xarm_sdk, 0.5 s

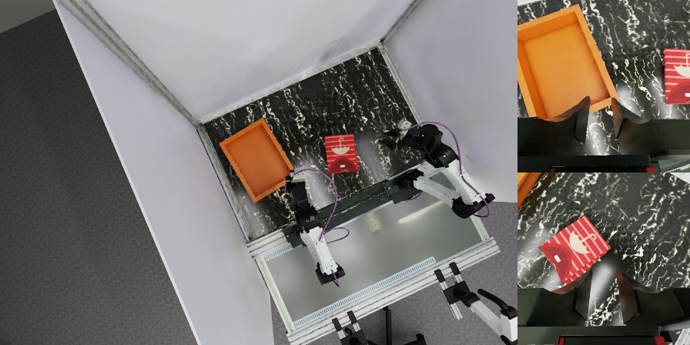R 269 -209 222, 69 47 -55, 56 -83 -1, 39. L 284 262 227, 81 -23 -54, -28 -96 0, 33. Camera 289 420 1354, 7 -2 -100, -42 -91 -1
right.set_servo_cartesian([268.5, -209.0, 221.7, -178.7, -56.4, 32.9])
right.set_gripper_position(399)
left.set_servo_cartesian([284.5, 261.8, 226.8, -179.7, -57.2, -16.2])
left.set_gripper_position(340)

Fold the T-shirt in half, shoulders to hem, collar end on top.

right.set_servo_cartesian([270.4, -208.2, 224.4, -179.6, -57.1, 34.1])
right.set_gripper_position(404)
left.set_servo_cartesian([284.5, 261.8, 226.8, -179.6, -57.2, -16.3])
left.set_gripper_position(347)
